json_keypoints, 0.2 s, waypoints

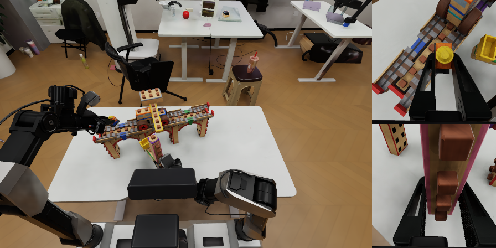R 239 37 160, 78 58 -26, 60 -80 0, 31. L 345 219 301, 60 -48 -64, -61 -79 3, 17. Camera -86 -54 804, 62 -4 -78, -4 -100 1
{"right": {"points": [145.9, -31.7, 190.6, 223.7, 58.0, 159.8, 254.4, 16.8, 160.0]}, "left": {"points": [273.3, 276.6, 377.8, 334.2, 204.3, 301.6, 356.4, 233.3, 300.6]}}

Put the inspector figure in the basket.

{"right": {"points": [146.6, -33.3, 190.3, 233.4, 44.5, 160.0, 245.4, 28.5, 159.9]}, "left": {"points": [255.2, 240.0, 379.6, 311.4, 167.7, 301.4, 325.4, 182.0, 300.8]}}
